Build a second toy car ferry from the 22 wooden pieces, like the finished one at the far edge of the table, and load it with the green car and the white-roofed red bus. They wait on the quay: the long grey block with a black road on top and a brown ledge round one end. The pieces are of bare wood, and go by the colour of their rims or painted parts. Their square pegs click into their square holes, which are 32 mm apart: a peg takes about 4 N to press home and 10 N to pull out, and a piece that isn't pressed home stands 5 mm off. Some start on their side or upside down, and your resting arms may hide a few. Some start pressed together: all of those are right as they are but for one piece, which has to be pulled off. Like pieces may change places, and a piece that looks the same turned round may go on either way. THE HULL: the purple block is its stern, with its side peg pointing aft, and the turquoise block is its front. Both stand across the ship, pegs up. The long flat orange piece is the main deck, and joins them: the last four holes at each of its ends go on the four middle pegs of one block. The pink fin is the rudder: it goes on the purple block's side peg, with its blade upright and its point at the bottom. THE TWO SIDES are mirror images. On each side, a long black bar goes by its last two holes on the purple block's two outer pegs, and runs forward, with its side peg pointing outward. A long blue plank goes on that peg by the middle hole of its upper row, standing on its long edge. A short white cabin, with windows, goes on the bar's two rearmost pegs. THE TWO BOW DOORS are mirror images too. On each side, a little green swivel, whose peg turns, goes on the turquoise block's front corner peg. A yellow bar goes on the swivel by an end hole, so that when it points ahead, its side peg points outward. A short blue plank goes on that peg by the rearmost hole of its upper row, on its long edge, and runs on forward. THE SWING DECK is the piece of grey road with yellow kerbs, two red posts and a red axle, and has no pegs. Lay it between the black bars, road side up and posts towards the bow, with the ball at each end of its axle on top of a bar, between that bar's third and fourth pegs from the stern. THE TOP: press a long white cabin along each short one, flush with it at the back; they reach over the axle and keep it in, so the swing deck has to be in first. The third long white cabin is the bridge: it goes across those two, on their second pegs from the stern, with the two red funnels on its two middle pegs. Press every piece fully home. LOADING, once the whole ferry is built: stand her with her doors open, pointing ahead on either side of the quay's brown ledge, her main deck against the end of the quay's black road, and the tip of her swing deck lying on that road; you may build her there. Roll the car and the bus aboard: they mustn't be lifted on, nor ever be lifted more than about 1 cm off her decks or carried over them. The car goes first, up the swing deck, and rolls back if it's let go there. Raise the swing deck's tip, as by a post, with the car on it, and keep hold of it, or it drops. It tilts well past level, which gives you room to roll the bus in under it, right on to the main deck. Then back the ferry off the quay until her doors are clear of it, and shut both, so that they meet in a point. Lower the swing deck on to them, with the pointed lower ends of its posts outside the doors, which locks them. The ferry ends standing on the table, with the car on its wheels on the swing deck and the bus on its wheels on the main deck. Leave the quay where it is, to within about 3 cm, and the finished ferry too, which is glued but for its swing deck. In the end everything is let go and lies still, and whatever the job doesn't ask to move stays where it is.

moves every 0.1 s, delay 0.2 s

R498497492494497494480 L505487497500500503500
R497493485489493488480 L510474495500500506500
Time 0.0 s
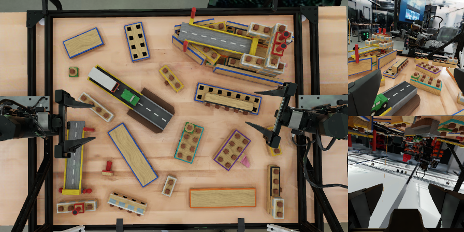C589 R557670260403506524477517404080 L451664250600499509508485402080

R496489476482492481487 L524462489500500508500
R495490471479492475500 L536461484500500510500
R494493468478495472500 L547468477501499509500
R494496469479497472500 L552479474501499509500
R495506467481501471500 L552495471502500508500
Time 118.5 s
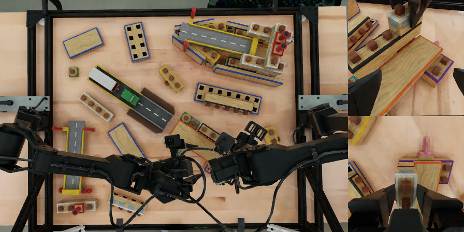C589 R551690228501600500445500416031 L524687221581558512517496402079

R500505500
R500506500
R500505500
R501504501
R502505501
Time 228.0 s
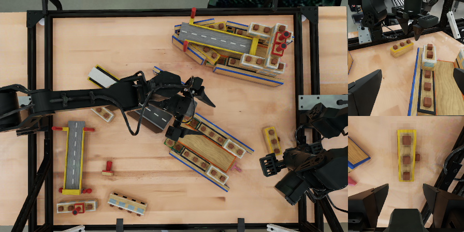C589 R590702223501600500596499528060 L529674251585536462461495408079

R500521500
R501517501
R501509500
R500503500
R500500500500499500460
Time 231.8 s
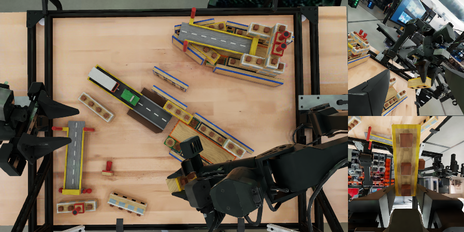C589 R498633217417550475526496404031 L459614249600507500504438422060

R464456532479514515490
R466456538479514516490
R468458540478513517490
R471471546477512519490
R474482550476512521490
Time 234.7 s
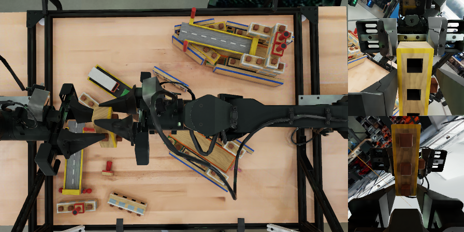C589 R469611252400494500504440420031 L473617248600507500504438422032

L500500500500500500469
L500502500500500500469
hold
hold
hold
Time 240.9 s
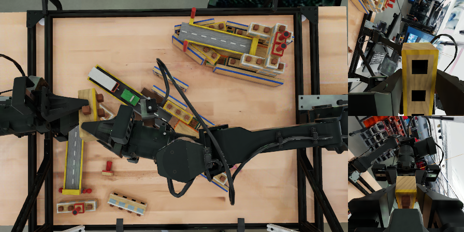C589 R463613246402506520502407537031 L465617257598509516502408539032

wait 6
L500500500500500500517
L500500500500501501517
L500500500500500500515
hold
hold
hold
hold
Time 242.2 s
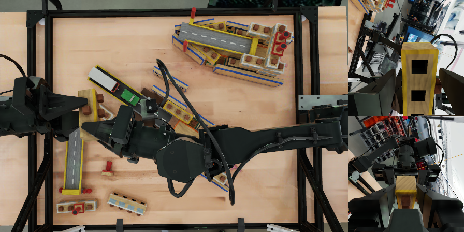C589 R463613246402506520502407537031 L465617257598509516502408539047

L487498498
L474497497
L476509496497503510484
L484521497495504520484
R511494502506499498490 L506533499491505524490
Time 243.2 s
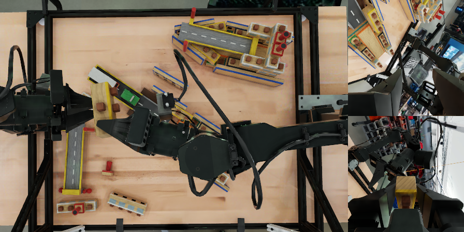C589 R477607249402510518492401512031 L469638259585553502542429556032

R562495506528495490490 L526550521483499515500
R562500504528494490490 L523551523481498515500
R562507503528493491490 L520551525479497513500
R561512503528493491490 L518551526479496512500
R557520502526493492490 L520548528479495510500
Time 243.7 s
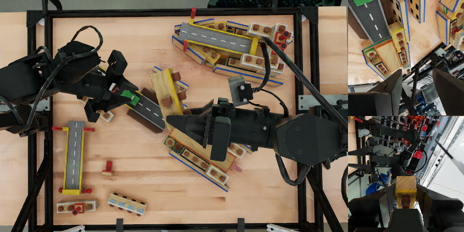C589 R509604253402517513479409463031 L481663270569570484554463575032

R553524502525493493490 L524545528480495508500
R548531501523493493490 L531541527484496506500
R545534500522493493490 L537536526488497505500
R541539499522493494490 L531528518492498503500
R539541498522492495490 L522523513494498502500
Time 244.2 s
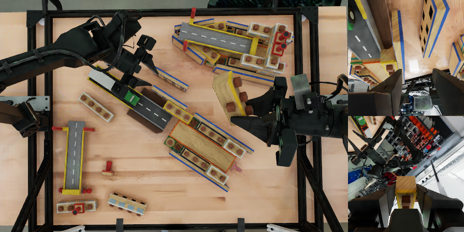C589 R535616254403524508478436426031 L494685284562571468551495586032

R535545498521492495490 L510512506497499501500
R533546497520492495490 L504503502
R529549498520492495490
R527550497521492495490
R522551497520492495490
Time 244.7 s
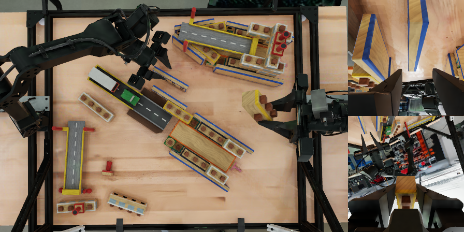C589 R553638254404529504486468406031 L500690287562571465549500587032

R520552496520491496490
R514543498517493497490
R509535497513494497490
R505517499506497499490
R502506500
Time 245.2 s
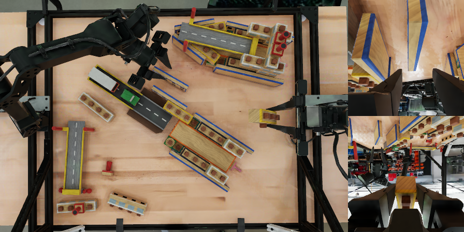C589 R563660252406533500499499400031 L500690287562571465549500587032

hold
hold
hold
hold
L504507496
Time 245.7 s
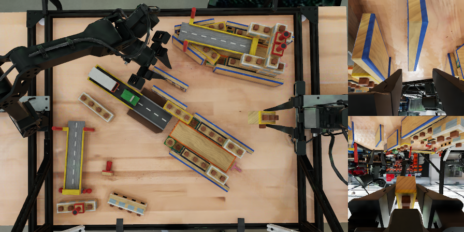C589 R563661252406533500500501400031 L500690287561571465549501587032

L509513492500501500500
L514517489
L515518490
L513514492
L510512494
L506506497
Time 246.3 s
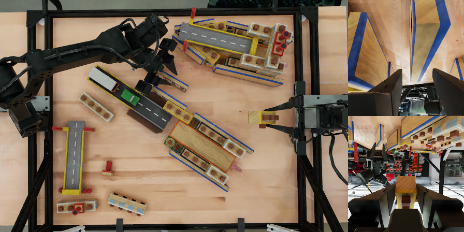C589 R563661252406533500500501400031 L506698282561571464550501587032

L502502499
L501499500500500500468
L500499500500500500468
L500500500500500500481
L500500501500500500485
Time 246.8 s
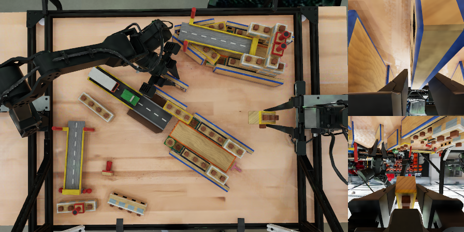C589 R563661252406533500500501400031 L507700282561571464550501587016

L500500500500500500485
L500499500500500500485
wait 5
L501486500
L502471499
L508457491506506494490
L514451482512512488490
L517447474516516484490
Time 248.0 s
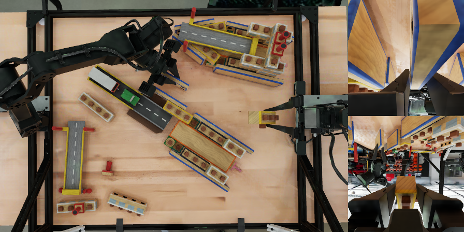C589 R563661252406533500500501400031 L508690281561570464551499586016

L517446471517517483490
L514445469517517483490
L511445468517516482490
L507445467517515482490
L504445467516515482490
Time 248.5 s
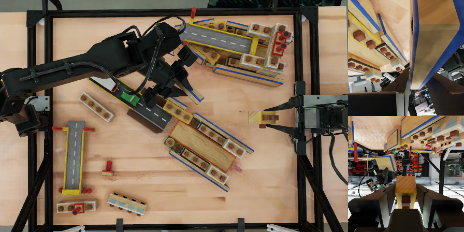C589 R563661252406533500500501400031 L517663267570562464567459561016

L500445466516515482490
L497446465516514481490
R495486500496503501490 L493447464516514480490
R490473501492505502490 L490447464516514480490
R482455501487509504490 L486449463516513479490
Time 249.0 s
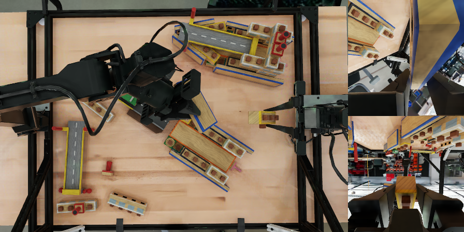C589 R562660252406534500500499400031 L517636250578548461560425527016

R475446500484510505490 L483450463516513478490
R469443497482510506490 L479452462516513477490
R465445496482511506490 L476453463515512477490
R461450490482510506490 L473453465514511476490
R459452487481510507490 L471454466514511476490
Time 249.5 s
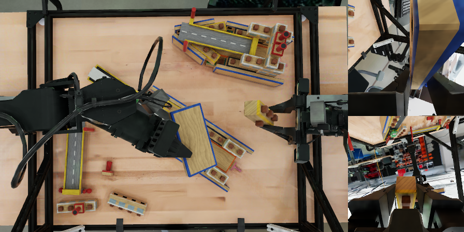C589 R550635251404527507485472405031 L509611231583530452529405492016

R457457481481510508490 L468456469514510476490
R456461476480509509490 L465457471513508476490
R455466471480509509490 L471466479509506481490
R455469467479509509490 L478476486506504486490
R457477460479508509490 L490489494503502494490
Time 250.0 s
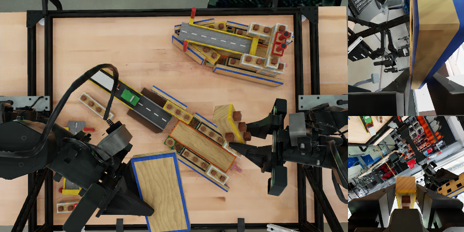C589 R527615240403520516475440424031 L494589215582508443487406468016

R458480458479508510490 L497497497
R462487454479507510490
R465492450479506510490
R475497458483505508490
R483500468488504506490
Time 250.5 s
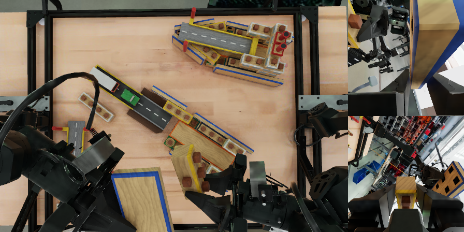C589 R507607217404512524478414454031 L492586214581506442482408466016

R493499484494502503490
R498500495
hold
hold
hold
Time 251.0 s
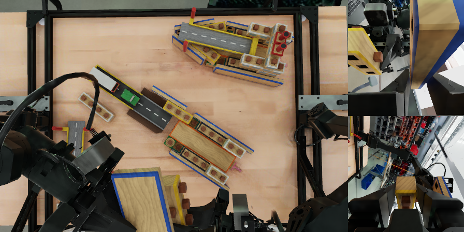C589 R503607208404510526481409464031 L492586214581506442482408466016

R499493499 L501505502
R498487496 L501509503501500499490
R497483495 L500506502
R497484494
R498492497
R500497499
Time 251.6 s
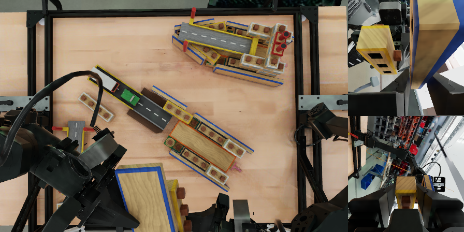C589 R502601206404510526481409464031 L493589215581506442482408465016

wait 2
L500500500
L500501499
L500502500
L500503501
L501503501
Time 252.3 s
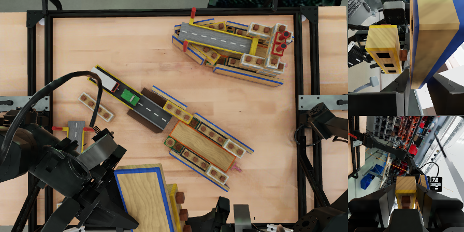C589 R502600206404510526481409464031 L492589215581506442482408465016

L502505501
R500500499 L502505502
R500499500 L503508504501499501490
R501497500499500501490 L504509503
R501496499 L505510503500499502490
